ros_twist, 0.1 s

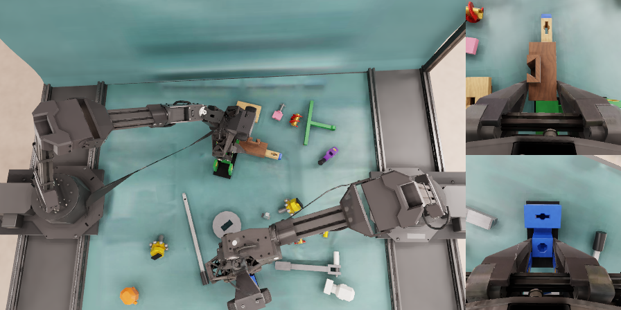R -179 -16 63, -23 -13 -96, -33 94 -5, 28. L 167 -25 37, -17 -59 -79, -96 27 0, 38. Camera -159 -6 1039, 28 2 -96, 1 -100 -1

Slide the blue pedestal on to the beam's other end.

right_twist: {linear: {x: -0.001, y: 0.003, z: 0.003}, angular: {x: 0.00, y: 0.00, z: 0.00}}
right_gripper: {position: 0.007}
left_twist: {linear: {x: -0.002, y: 0.036, z: 0.002}, angular: {x: 0.00, y: -0.04, z: 0.29}}
left_gripper: {position: 0.016}
